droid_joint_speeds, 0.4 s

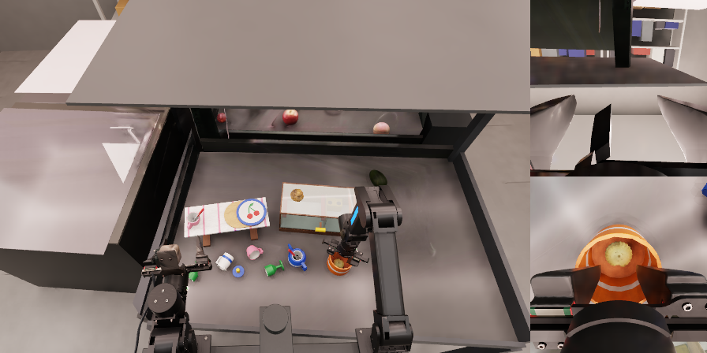R joints 0 154 67 -1 -1 30, 326 -250 55, 0 0 -100, 50 86 1, 46. L joints 0 2 0 -2 -2 -1, 245 260 455, 99 5 -11, -5 100 -3, 84. Camera -84 30 1219, 57 0 -82, -3 -100 -2

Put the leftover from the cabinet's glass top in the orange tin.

[-0.01, -0.08, -0.04, -0.04, 0.00, -0.01, 0.46, 0.00, 0.00, 0.00, 0.00, 0.00, 0.00, 0.00]
